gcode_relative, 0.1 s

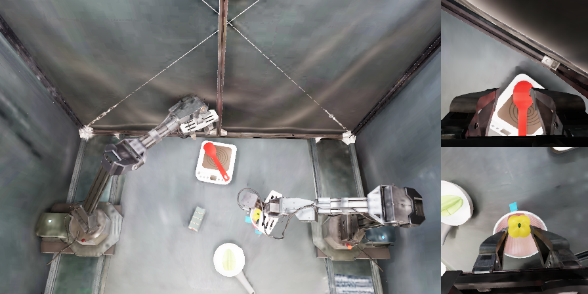R 46 -166 91, 8 20 -98, 92 -39 0, 42. L 371 78 114, 2 1 -100, 49 -87 1, 43. Camera -208 12 1233, 43 -2 -90, 2 -100 2

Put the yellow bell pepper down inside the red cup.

T1 G91 G1 X-0.1 Y-0.5 Z-0.3 A0.0 B0.0 C0.0 S0.0
T2 G91 G1 X0.0 Y0.0 Z0.0 A0.0 B0.0 C0.0 S43.8
